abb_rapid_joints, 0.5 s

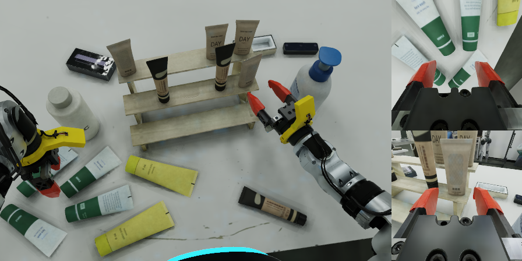R joints -31 -58 44 6 66 -19 0, 390 -153 115, 90 43 -3, 43 -90 -1, 49. L joints -113 71 -123 21 -34 17 -86, 263 261 91, -25 -4 -97, -95 -19 25, 56. Camera 83 20 639, 41 -5 -91, -12 -99 0
T_ROB_R: MoveAbsJ [-31.1,-57.7,44.0,5.6,65.7,-18.9,0.3], vmax, fine, tool0;
T_ROB_R: g_MoveTo 48.5;
T_ROB_L: MoveAbsJ [-113.0,71.2,-122.8,21.2,-34.3,17.0,-86.4], vmax, fine, tool0;
T_ROB_L: g_MoveTo 55.6;

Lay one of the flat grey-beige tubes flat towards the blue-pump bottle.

T_ROB_R: MoveAbsJ [-30.5,-56.8,41.6,5.7,64.7,-17.8,1.5], vmax, fine, tool0;
T_ROB_R: g_MoveTo 49.2;
T_ROB_L: g_MoveTo 55.4;
